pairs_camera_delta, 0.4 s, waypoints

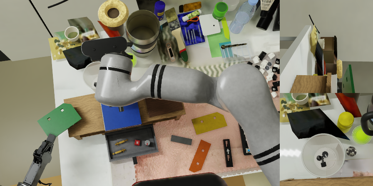R -65 -4 863, -6 8 99, 98 -17 8, 15. L -246 127 859, 34 -88 34, 2 -36 -93, 4. Camera 989, 0 -27 -96

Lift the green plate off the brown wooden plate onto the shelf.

R: position x=-2 y=+0 z=-1 rotation rx=-0.1 ry=-0.1 rz=+0.1 grip=+1 | L: position x=+36 y=+16 z=+31 rotation rx=+5.1 ry=+0.2 rz=-1.9 grip=-4
